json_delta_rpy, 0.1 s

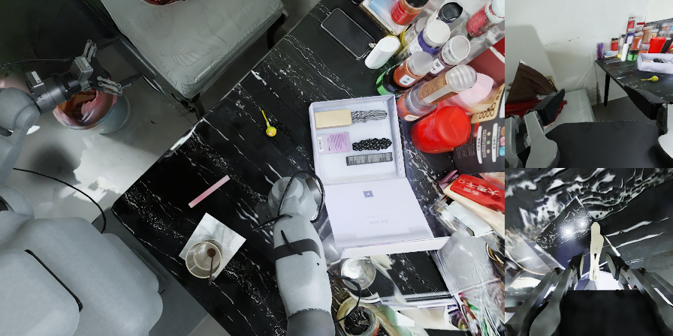R 462 -191 28, 17 -6 -98, 34 94 0, 43. L 417 349 150, 94 -22 -28, -23 -97 -1, 100. Camera 355 -130 1197, 7 7 -100, 70 -71 0

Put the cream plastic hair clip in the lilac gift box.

{"right": {"position": {"x": -0.4, "y": -0.2, "z": -0.3}, "grip": 0.44}}
